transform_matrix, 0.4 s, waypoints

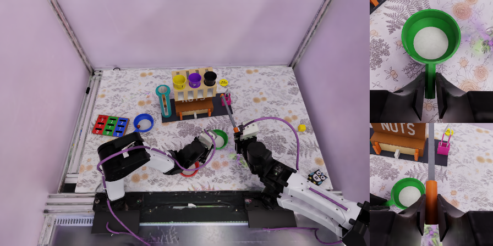R 234 -182 167, 95 22 -24, 25 -96 11, 18. L 227 -68 42, 64 -61 -47, -68 -73 2, 16. Camera -180 15 967, 50 2 -86, 0 -100 -2
right matrix: 0.203 0.249 0.947 0.234 0.162 -0.962 0.218 -0.182 0.966 0.109 -0.236 0.167; gripper: 0.018
left matrix: 0.362 -0.682 0.636 0.227 -0.308 -0.731 -0.609 -0.068 0.880 0.024 -0.475 0.042; gripper: 0.016

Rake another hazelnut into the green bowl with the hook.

right matrix: 0.201 0.249 0.947 0.234 0.163 -0.962 0.219 -0.182 0.966 0.110 -0.234 0.167; gripper: 0.000
left matrix: 0.374 -0.675 0.635 0.223 -0.329 -0.737 -0.590 -0.057 0.867 0.012 -0.498 0.035; gripper: 0.000
